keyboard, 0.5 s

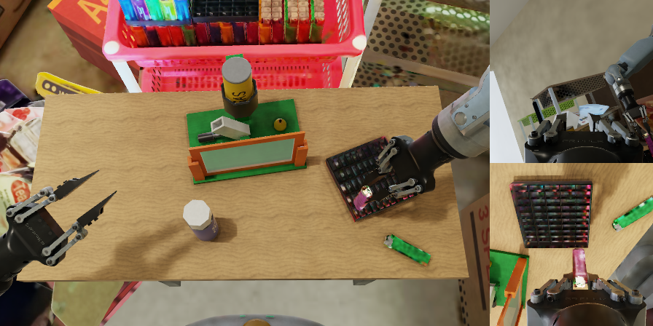R 167 741 210, -48 85 -20, 36 -1 -93, 21. L -205 553 172, 81 -22 54, 58 39 -72, 33. Camera 1364, -4 94 34, 100 4 0

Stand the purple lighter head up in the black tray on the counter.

R> d3 f11 i1 q1 x21 L> a1
